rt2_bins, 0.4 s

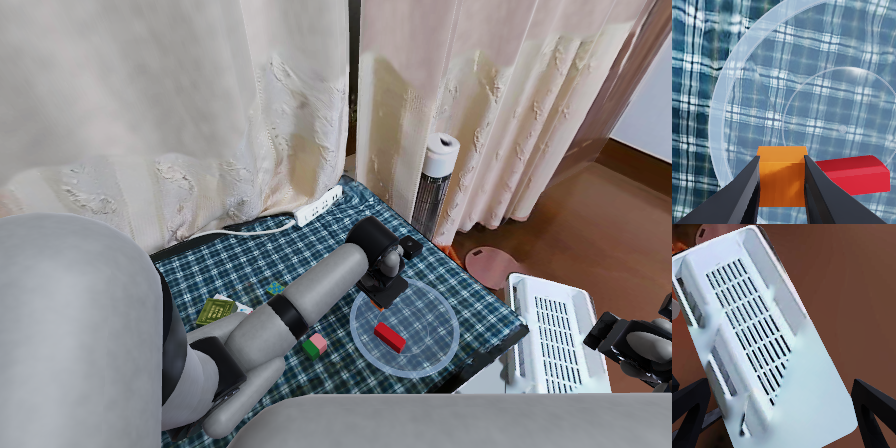R 315 -445 107, 43 -45 -79, -72 -69 0, 89. L 453 -33 76, 19 -22 -96, -76 -65 0, 26. Base. Camera 65 60 681, 71 1 -71, 0 -100 -1

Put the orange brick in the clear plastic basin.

0 128 128 128 128 128 128 3 123 119 108 141 138 130 255 128 128 128
